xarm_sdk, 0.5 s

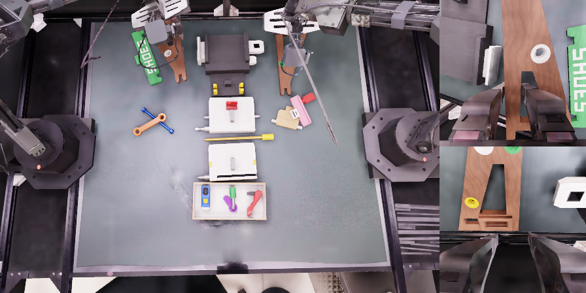R 335 -164 75, 37 0 -93, -1 100 -1, 34. L 307 140 83, -10 -28 -96, -19 95 -26, 20. Camera -160 30 802, 21 0 -98, -2 -100 0
right.set_servo_cartesian([335.0, -163.9, 74.8, -179.5, 22.0, -179.0])
right.set_gripper_position(546)
left.set_servo_cartesian([307.1, 139.8, 83.5, -165.1, -8.5, -170.8])
left.set_gripper_position(314)

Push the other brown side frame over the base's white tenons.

right.set_servo_cartesian([334.9, -163.9, 74.8, -179.5, 22.0, -179.0])
right.set_gripper_position(529)
left.set_servo_cartesian([315.4, 115.2, 157.8, -147.3, -41.9, -154.7])
left.set_gripper_position(0)
